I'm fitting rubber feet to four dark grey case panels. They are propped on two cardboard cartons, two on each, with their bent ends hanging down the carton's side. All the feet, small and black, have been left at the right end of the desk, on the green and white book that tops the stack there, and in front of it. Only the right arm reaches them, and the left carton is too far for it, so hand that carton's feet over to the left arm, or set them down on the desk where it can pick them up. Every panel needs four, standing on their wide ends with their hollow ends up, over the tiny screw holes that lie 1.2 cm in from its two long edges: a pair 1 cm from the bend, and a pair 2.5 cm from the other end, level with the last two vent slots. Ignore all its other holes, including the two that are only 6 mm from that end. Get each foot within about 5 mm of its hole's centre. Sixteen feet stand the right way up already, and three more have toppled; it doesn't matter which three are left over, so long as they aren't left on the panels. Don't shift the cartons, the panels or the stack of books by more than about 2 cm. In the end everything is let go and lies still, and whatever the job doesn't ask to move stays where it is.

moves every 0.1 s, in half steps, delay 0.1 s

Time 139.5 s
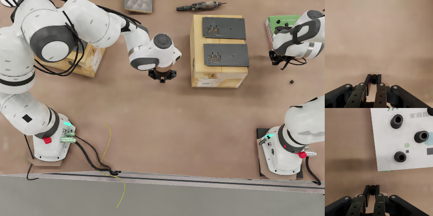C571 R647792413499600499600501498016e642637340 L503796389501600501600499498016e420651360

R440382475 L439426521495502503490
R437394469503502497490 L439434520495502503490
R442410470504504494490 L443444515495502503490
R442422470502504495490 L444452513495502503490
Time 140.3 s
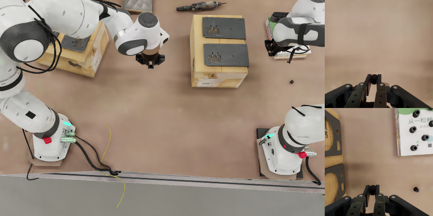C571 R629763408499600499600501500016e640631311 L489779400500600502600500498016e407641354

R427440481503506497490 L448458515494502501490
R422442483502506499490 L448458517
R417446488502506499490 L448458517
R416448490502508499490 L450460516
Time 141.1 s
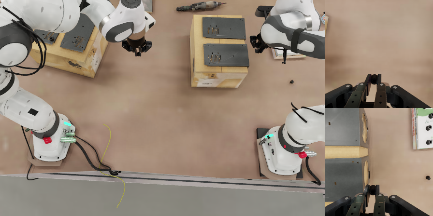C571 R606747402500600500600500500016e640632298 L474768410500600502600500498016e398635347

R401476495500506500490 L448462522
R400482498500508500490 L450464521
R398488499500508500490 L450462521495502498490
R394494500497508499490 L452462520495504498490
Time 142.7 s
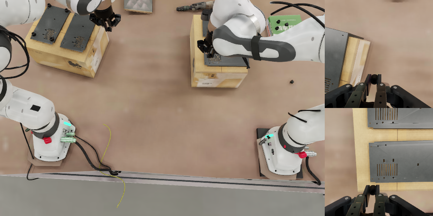C571 R551742392500600499600500500016e630632313 L441750431498600503600502498016e387631337

R384536507503506501490 L460474532493504494490
R383542503501506502490 L458476533491504495490
R382548502501506502490 L459478534491504495490
R384552503501506502490 L460480534493504494490
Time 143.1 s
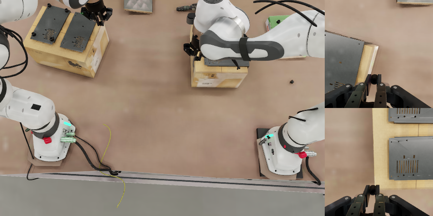C571 R538745390501600499600499500016e626633322 L432747436498600502600502498016e385631336

R386562502502506504490 L461486535494502496490
R388570501502506504490 L461490535494502496490
R392574499502506504490 L459492536494504496490
R396584499502506504490 L459496539492504497490
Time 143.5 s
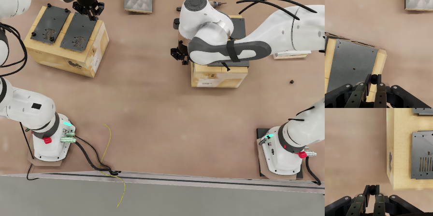C571 R526751388502600499600498500016e620637332 L424744441498600503600502499016e384631337

R401590500502506504490 L456500542492504497490
R407596499502508504490 L457504546492504497490
R417604501501508502490 L458512548492504497490
R424610502501506502490 L458518548492504497490
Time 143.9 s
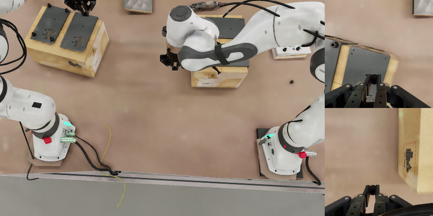C571 R515760386502600499600498500016e613642341 L415743446499600503600501499016e383631338

R431614503502506504490 L458520548492506497490
R438618504502506504490 L459526550495506498490
R445620505502506504490 L460530552495506498490
R453618504503506503490 L465538549495504498490
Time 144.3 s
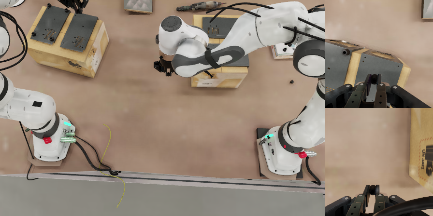C571 R509773385502600499600498500016e606648348 L407745451499600501600501499016e382632342

R458610504503506503490 L472542548497504497490
R464596503503506503490 L481540544
R467584504503506503490 L489538538
R471574504503504503490 L495534533
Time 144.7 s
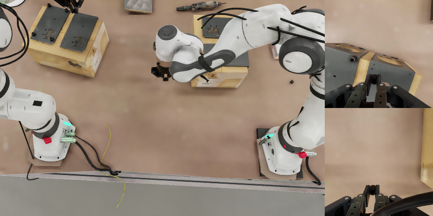C571 R507785385502600498600498499016e601654353 L401750455499600500600501499016e382633347

R474566505505504502490 L500532529
R475558503505504502490 L501528526
R477554502505506502490 L503526525
R478550501503506503490 L504524522
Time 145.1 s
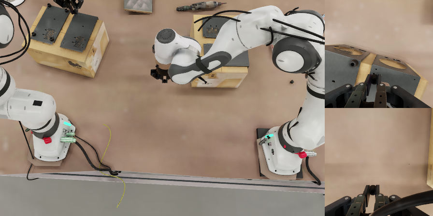C571 R506791385502600498600498499016e599658355 L400753456499600500600501499016e382634350

R479550503503504503490 L504524522
R481548502505504502490 L503522521
R481548502506504504490 L505522520
R480548500506504504490 L505522520
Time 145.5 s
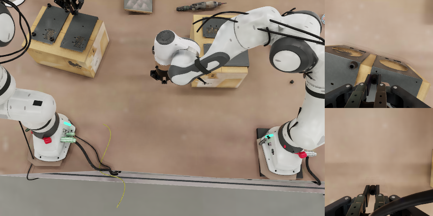C571 R505793386502600498600498499016e598659356 L400755457499600500600501499016e382634351

R482542499505504502490 L505518520
R484538499505504502490 L504516518
R483534501505504502490 L504512518
R483532501505504502490 L506512517
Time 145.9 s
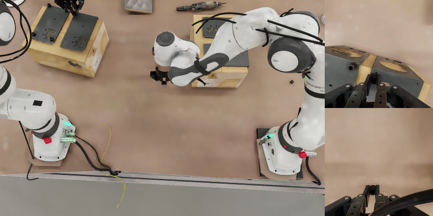C571 R505795385502600498600498499016e597660356 L400756457499600500600501499016e382634352

R483530501505504502490 L506512517
R483532501505504502490 L506512517
R486528498 L505510515
R488522499 L504508514
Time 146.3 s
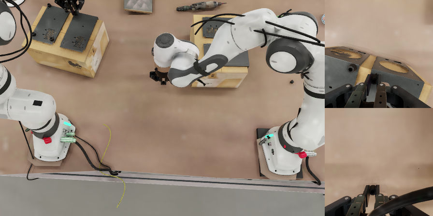C571 R504797386501600499600499498016e596661356 L400757458499600500600501498016e382635353

R494510501 L504504509
R497500503 L506500504
R500494504 L506498499
R503494501 L505496496
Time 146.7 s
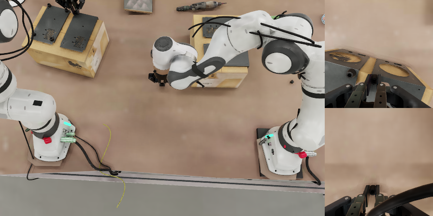C571 R503800385501600500600499497016e594663357 L400758460499600500600501497016e382636355

R504496498 L504496494
R505496497 L504496494
R505496497 L502498495
R505496497 L502498495
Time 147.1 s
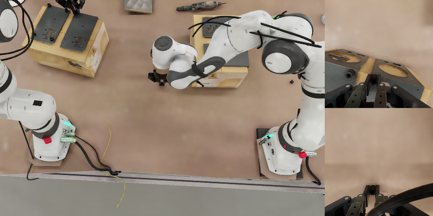C571 R502799386500600500600500497016e594663357 L400758460500600500600500497016e382636355

R505496497 L501498493
R505496497 L499498494
R505496497 L499498494
R505496497 L497498495
R505496497 L497498495
R505496497 L497498495
R505498497 L497498495
R505498497 L497498495
R504498498 L499498494
L499500494
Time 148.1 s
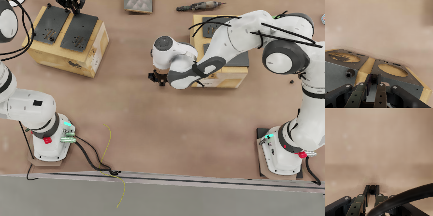C571 R503799386500600500600500497016e594663356 L400758460500600500600500497016e382636355

L500500496
hold
hold
hold
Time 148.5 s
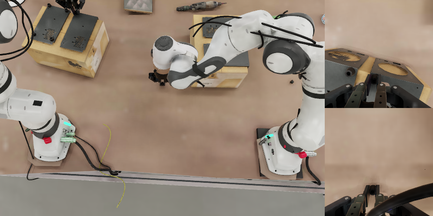C571 R503799386501600501600499497016e594662356 L400757459500600499600500497016e382635354

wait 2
R499502498498500501528 L500500500500500500528
R501502497498500501528 L500500500500500500528
R502502499498500501527 L500500500500500500528
R500502500498500501519 L500500500500500500519
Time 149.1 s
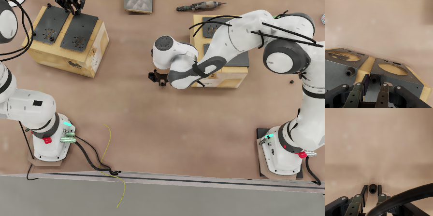C571 R503799386500600500600500497028e595662356 L400757459500600499600500497031e382635354

R498500501500500500511 L500500500500500500508
R497500499
hold
hold
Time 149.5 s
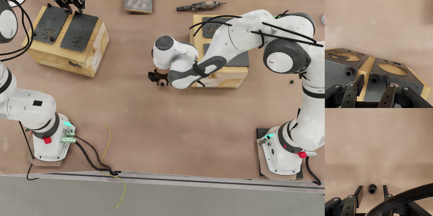C571 R503799386500600500600500497043e595662357 L400757459500600499600500497044e382635354

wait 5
R498482501500500500489 L502486499
R501462502500500500489 L504472498
R504432505500500500491 L514456491
R510410507 L525446488
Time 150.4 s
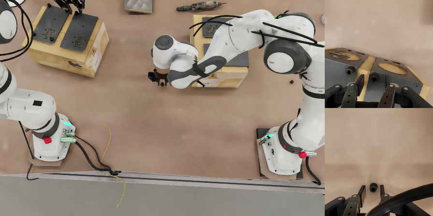C571 R503797385500600500600500497032e595661356 L400756459500600499600500497044e382635353

R518396511 L539446480
R526394514 L548452476
R535398515 L553462471
R545404517 L557472467
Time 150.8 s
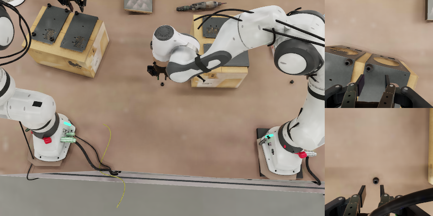C571 R503783387500600500600500497032e600655352 L405748456500600499600500495044e382633348

R550408519 L558482464
R554412521 L558486462
R561416523 L557492461
R566420524 L559494460
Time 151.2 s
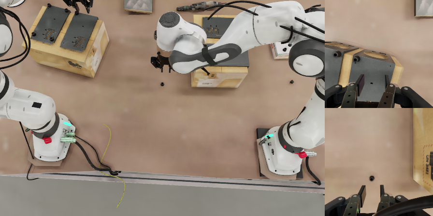C571 R507769390500600500600500497032e606648348 L414745451500600499600499495044e383632344

R571424525 L556496459
R578430526 L558498458
R583434528 L556500459
R585438527 L557502461
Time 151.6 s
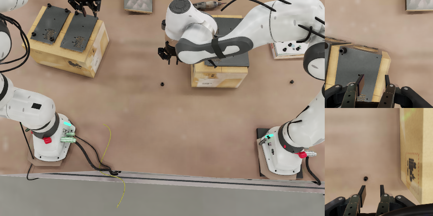C571 R516758394500600499600500497032e613642342 L423745445500600499600499495044e384632341

R590446529 L557506461
R594452527 L558508462
R597456528 L558510464
R601464528 L558512464
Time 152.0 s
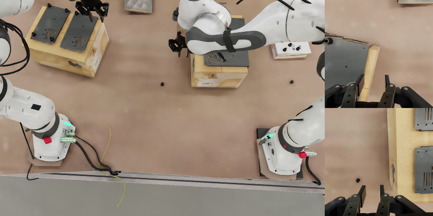C571 R527750399500600499600500497032e619638336 L431745438500600498600500495044e385631339

R606468528 L559514466
R605472527 L558516469504496500500
R607478526 L559520471506496499500
R608482525 L559522471505496497500
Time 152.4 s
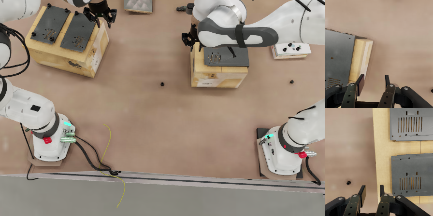C571 R540745403500600499600500497032e624635329 L439747432499600497600501495044e386631337

R608486523 L559524471505496497500
R608490523 L559526471505494497500
R609492522 L560528472505494497500
R607494521 L560530472504496498500
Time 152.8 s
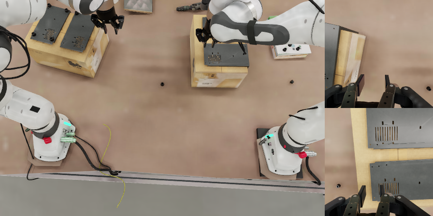C571 R554744407500600499600500497032e629633323 L446750426499600498600501495044e387631337

R607496521 L563532473
R607498521 L563536475
R604500520 L566538476504496498500
R605504522 L566540476504496498500
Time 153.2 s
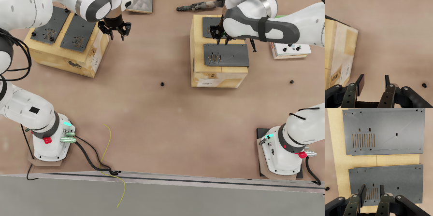C571 R569743410500600499600500497032e632632319 L454753419499600498600501495044e389631337

R603506523 L566542476504496498500
R600508522 L564542477504496498500
R601512524 L563542480504496498500
R599514525 L563542480505496497500
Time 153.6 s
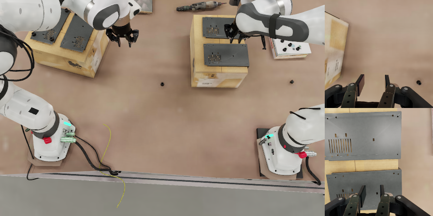C571 R584745412501600498600499497032e634632316 L462757413499600497600500496044e391632338

R598514527 L563542480506496499500
R598516527507498501500 L563542480506498499500
R599518529507498501500 L562542478
R598520527506498499500 L563540480
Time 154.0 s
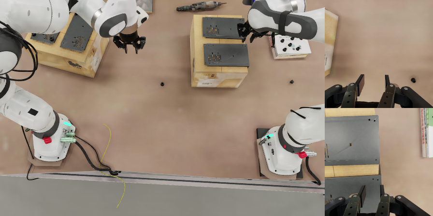C571 R598747415500600497600500497032e636631314 L469762408500600497600500496044e394633341

R599522529506498499500 L566540481
R602524530505498497500 L568540480
R602526530507498497500 L570540481
R603530532507498497500 L573540482
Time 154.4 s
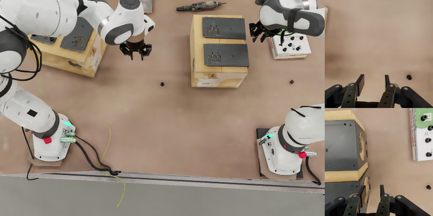C571 R611750417499600497600501496032e638631315 L475767402499600498600501496044e397634343

R604534534507498497500 L576540483
R602536535505496496500 L578542484
R602542535505496496500 L578544482
R601546537505496496500 L579546481
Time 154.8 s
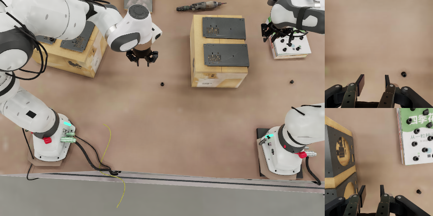C571 R625753420498600498600502496032e639631316 L482771396499600498600501496044e401636346

R599548538504498494500 L578546482
R598552536504498494500 L578546482
R598554536504496494500 L578548482
R596558537504496494500 L576552483
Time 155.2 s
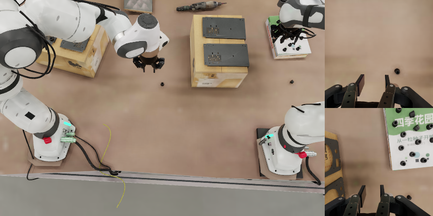C571 R638759422498600499600502495032e641632321 L489777391498600499600502496044e406639349

R596560537502496495500 L576556483
R590564538502496495500 L571558487
R579562538502496495500 L565556492
R566554538502496495500 L557550500
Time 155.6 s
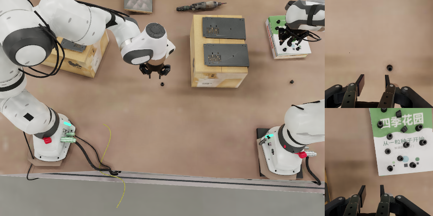C571 R649766424498600499600502496032e643633328 L495783386498600498600502496044e411642353

R553550535502496495500 L548546504
R544544533503496497500 L544540509
R538540531505496496500 L540536510
R533534529503498497500 L537530509
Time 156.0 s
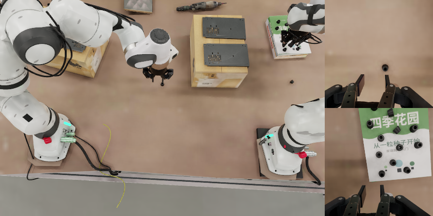C571 R655773426499600498600501496032e644634334 L498788385498600498600502496044e415645355

R528530527 L535528510
R525528526 L534526511503498497500
R522528525 L534526511503498497500
R522526523 L532524512505498496500
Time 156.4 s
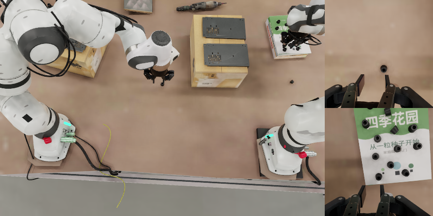C571 R657776426499600498600501496032e644635338 L499791384498600498600502496044e417647356

R522526523 L532524512505498496500
R519524522 L531522510504498494500
R519518522 L529518511504498494500
R517514523 L529516511504498494500
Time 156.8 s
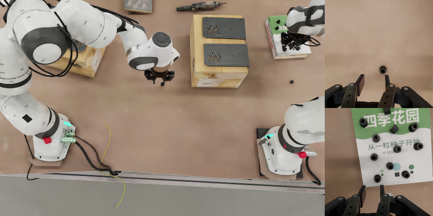C571 R658779426499600498600501496032e645636340 L499793384498600498600502496044e418648357

R517510523 L527514512505498496500
R516508521 L527512512
R516508521 L527512510
R515510517 L524510509
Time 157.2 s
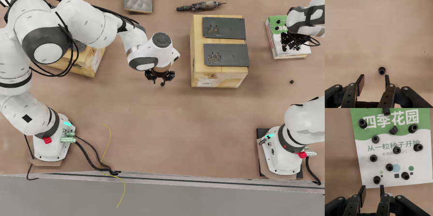C571 R658779427499600499600501496032e645636341 L500793385498600499600502496044e419648358

R509508511 L518510505
R505506506 L511506504
L503502503
hold
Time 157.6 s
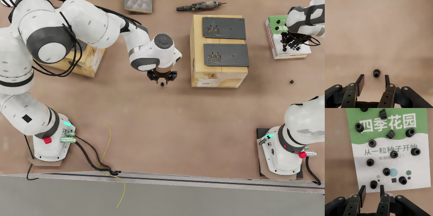C571 R660781429500600499600500497032e645637343 L503795386500600500600500497044e420650359

R497496499 L497496499
R497496499 L497496499
R498496496 L497496499
R498496496 L497496499
R498496496 L497496499
R498496496 L497496499
R498496496 L497496499
R498496496 L497496499
R498496496 L497496499
R498496496 L497496499
R500498496 L497496499
R500498496 L496496500
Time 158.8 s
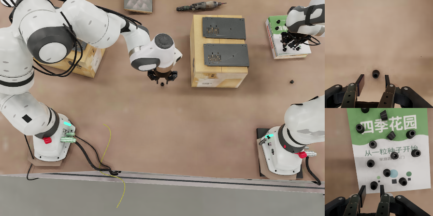C571 R660780430500600500600500497032e645637343 L503795386500600500600500497044e420650359

R500500496 L496498500
R499500494 L495498498
R499500494 L495500498
R500500496 L495500498
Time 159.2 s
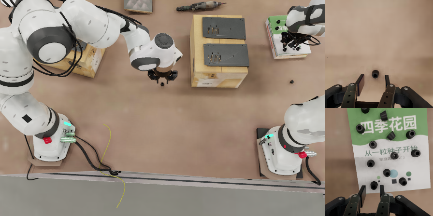C571 R660780430500600500600500497032e645637343 L504794386500600500600500497044e420650359

L495500498
L495500498
L495500498
hold
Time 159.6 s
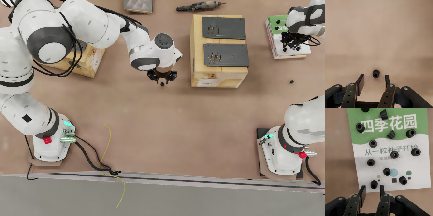C571 R660780429500600500600500497032e645637342 L503795386500600500600500497044e420650359

hold
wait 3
R500510500 L503510501
R500520500 L503518501
R500524500 L504524500
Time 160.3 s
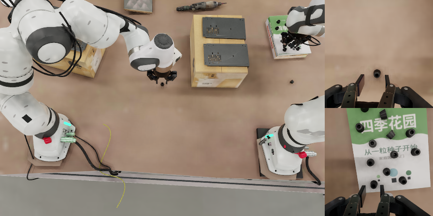C571 R660780429500600499600500497032e645637342 L503795386500600500600500497044e420650359

R499528503 L506528499
R501530506 L511532499
R501532511 L513534499
R501534513 L515536500
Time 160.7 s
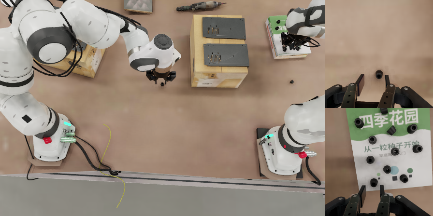C571 R660782428500600498600500497032e645637343 L501796386499600500600501497044e420650359

R501532513 L516534501
R501530513 L516532501
R500526513 L519528502
R500520515 L519522502
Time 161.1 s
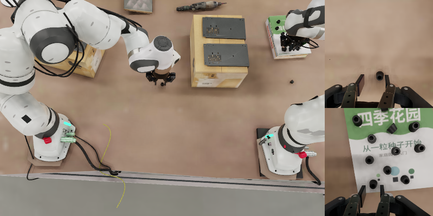C571 R660784427500600498600500497032e645638345 L501798385498600500600502497044e421651359

R500518515 L519520502
R500516515 L519518502
R500516515 L520518504
R500516515 L517516503
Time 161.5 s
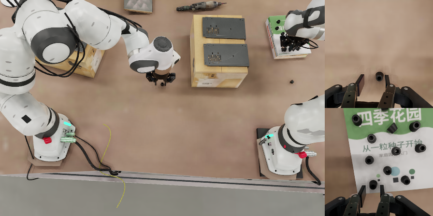C571 R660785428500600498600500497032e645638345 L501799385499600500600501497044e422652360

R501514511 L515512504
R500510509 L512508503
R499506507 L508502503
R499500507 L503498501
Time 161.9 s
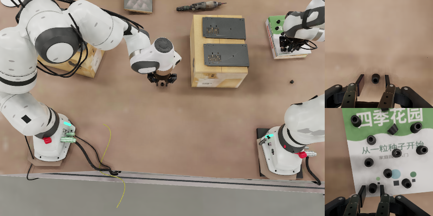C571 R660787428501600499600499497032e646639347 L503801386500600500600500497044e423653361

R499496507
R500496504 L497496499
L496496500
L496496500
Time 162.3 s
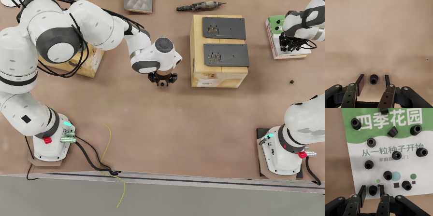C571 R660787430500600500600500496032e646639347 L504801386500600500600500497044e424654361

L496496500
L496496500
L496496500
L496496500
L496496500
L496496500
L496496500
L497496499
L497496499
L495498498
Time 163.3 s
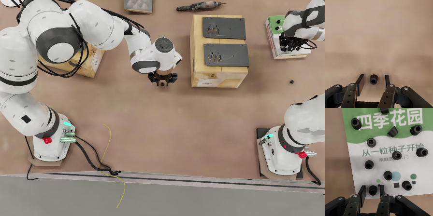C571 R660787429500600500600500497032e646639347 L504801386500600500600500497044e423654361

L495498498
L495500498
L495500498
R500498500502500499468 L495500498498500501460
R500498500502500499468 L497500497498500501460
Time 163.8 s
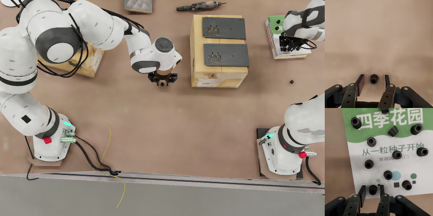C571 R660787429500600499600500497031e646639347 L504801386500600500600500497043e423654361

R500498500502500499470 L497500499498500501460
R500498500502500499480 L500500500498500501470
R500498500502500499484 L500500500499500498480
R500498500502500499484 L502500499499500498484
